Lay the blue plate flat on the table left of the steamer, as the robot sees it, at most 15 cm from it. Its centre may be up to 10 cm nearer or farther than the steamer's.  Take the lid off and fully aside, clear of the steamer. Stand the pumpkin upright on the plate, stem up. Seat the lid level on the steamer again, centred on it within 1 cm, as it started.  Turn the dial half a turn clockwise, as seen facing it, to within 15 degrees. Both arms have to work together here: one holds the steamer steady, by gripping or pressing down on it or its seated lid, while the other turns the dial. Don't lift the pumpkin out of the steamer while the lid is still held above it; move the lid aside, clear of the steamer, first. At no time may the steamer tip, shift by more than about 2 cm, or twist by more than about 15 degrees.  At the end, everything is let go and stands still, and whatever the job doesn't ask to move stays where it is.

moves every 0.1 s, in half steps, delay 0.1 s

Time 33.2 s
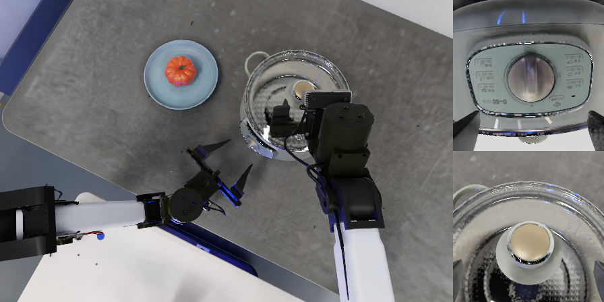C580 R537644300499566575600500501087 L505674280571526565433495574069

done
